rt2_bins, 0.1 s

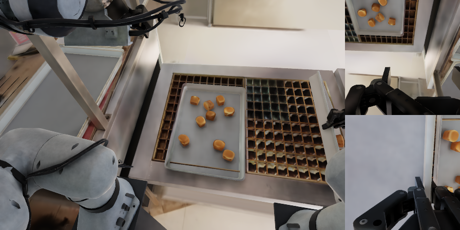R 401 -432 -22, 0 40 -91, 1 91 40, 12. L 349 241 397, 46 -2 -89, -3 100 -4, 88. Camera -106 7 719, 54 19 -82, 19 -98 -10

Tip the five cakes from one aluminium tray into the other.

0 129 123 138 132 128 129 254 128 128 128 128 128 128 0
